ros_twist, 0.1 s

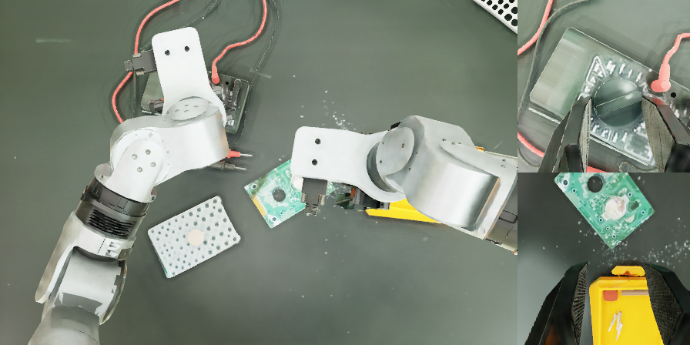R 252 -96 69, 4 27 -96, 99 -16 -1, 40. L 367 79 33, 51 12 -85, 23 -97 0, 35. Camera 148 -11 714, 17 2 -98, 0 -100 -2

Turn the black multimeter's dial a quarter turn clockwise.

right_twist: {linear: {x: 0.000, y: 0.000, z: 0.000}, angular: {x: 0.00, y: 0.00, z: 0.00}}
right_gripper: {position: 0.040}
left_twist: {linear: {x: 0.003, y: 0.002, z: 0.000}, angular: {x: 0.00, y: -0.03, z: -0.48}}
left_gripper: {position: 0.024}
